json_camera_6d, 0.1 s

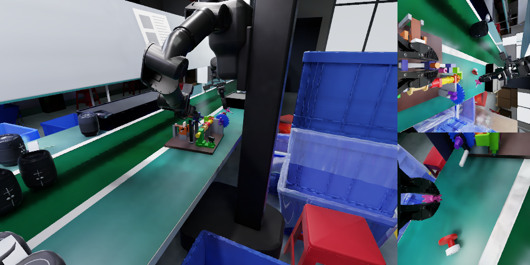R 199 -187 1521, 23 97 7, 5 -8 100, 16. L -22 -95 1189, 29 15 95, 94 15 -31, 20. Camera 533, 0 -92 -38
{"right": {"position": [0.199, -0.187, 1.521], "rotation": [-0.971, 0.230, 0.070, 0.051, -0.084, 0.995], "gripper": 0.016}, "left": {"position": [-0.022, -0.095, 1.189], "rotation": [0.183, -0.979, 0.094, 0.940, 0.146, -0.308], "gripper": 0.020}}

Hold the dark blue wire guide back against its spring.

{"right": {"position": [0.199, -0.187, 1.521], "rotation": [-0.971, 0.230, 0.068, 0.050, -0.084, 0.995], "gripper": 0.000}, "left": {"position": [-0.028, -0.090, 1.177], "rotation": [0.179, -0.979, 0.096, 0.941, 0.142, -0.309], "gripper": 0.000}}
